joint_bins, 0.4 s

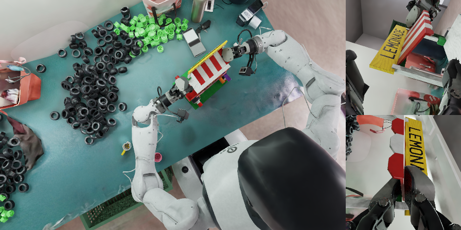R joints -38 -37 29 -61 -109 38 -77, 455 -205 294, 12 99 10, -30 -6 95, 3. L joints 59 -67 -54 -78 132 0 60, 415 -17 300, 8 -98 18, -23 -19 -95, 100. Camera 296 130 1265, 4 -2 -100, -48 -88 0

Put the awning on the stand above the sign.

127 128 129 127 128 128 129 51 128 128 128 128 128 128 128 212
